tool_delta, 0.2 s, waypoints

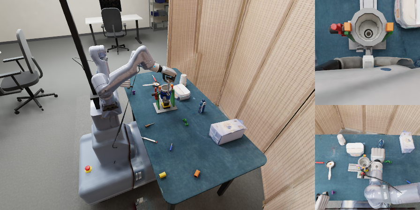R 78 584 949, -8 96 27, 96 1 26, 15, tips -6 111 104, -24 129 132, -28 82 82, -48 88 81, -64 89 70. L -293 822 1262, 17 69 71, 98 -4 -20, 35, tips -17 104 110, -2 134 135, 8 89 66, 27 85 67, 45 85 61. Camera 873, -1 65 76, 100 1 0

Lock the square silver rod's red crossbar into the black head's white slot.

R500500500500500500485t500500500i500500500 L498491508502499501508t500500500i500500500r500500500
